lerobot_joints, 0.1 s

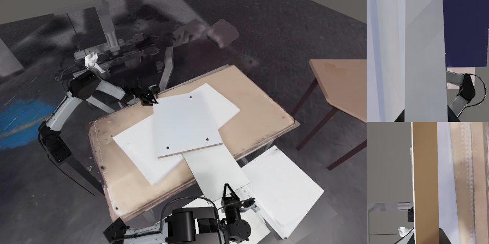R joints -40 140 65 77 -89 92, 428 -453 64, 66 75 0, -2 1 -100, 9. L joints -3 149 93 54 83 -89, 519 117 81, 8 -100 0, 3 0 100, 19. Camera 113 -516 873, 42 43 -80, 70 -71 -1
{"right_j1.pos": -40.4, "right_j2.pos": 140.5, "right_j3.pos": 64.7, "right_j4.pos": 77.1, "right_j5.pos": -89.1, "right_j6.pos": 92.3, "right_grip.pos": 10, "left_j1.pos": -2.9, "left_j2.pos": 148.9, "left_j3.pos": 92.6, "left_j4.pos": 53.9, "left_j5.pos": 82.5, "left_j6.pos": -89.3, "left_grip.pos": 19}

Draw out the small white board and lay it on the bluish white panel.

{"right_j1.pos": -47.5, "right_j2.pos": 139.0, "right_j3.pos": 63.4, "right_j4.pos": 76.3, "right_j5.pos": -84.7, "right_j6.pos": 91.3, "right_grip.pos": 0, "left_j1.pos": -3.1, "left_j2.pos": 148.9, "left_j3.pos": 93.0, "left_j4.pos": 54.5, "left_j5.pos": 83.7, "left_j6.pos": -89.5, "left_grip.pos": 0}
